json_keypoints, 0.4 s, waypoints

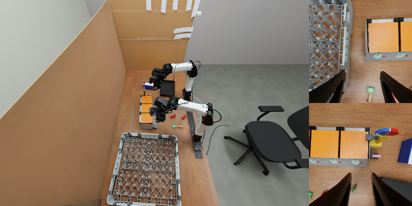R 379 -181 254, 44 2 -90, 7 -100 1, 35. L 361 155 247, 41 -1 -91, -1 -100 0, 59. Camera 379 622 1060, 0 -61 -79, -100 0 0
{"right": {"points": [326.7, -183.5, 361.4, 377.5, -153.8, 253.3, 381.1, -208.3, 253.8]}, "left": {"points": [311.0, 156.1, 356.0, 360.1, 115.6, 246.9, 361.3, 194.4, 246.6]}}

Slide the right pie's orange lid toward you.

{"right": {"points": [458.1, -141.7, 286.8, 507.2, -112.9, 177.7, 509.6, -167.1, 178.0]}, "left": {"points": [447.0, 91.2, 289.7, 499.0, 51.7, 181.4, 496.9, 132.0, 180.8]}}
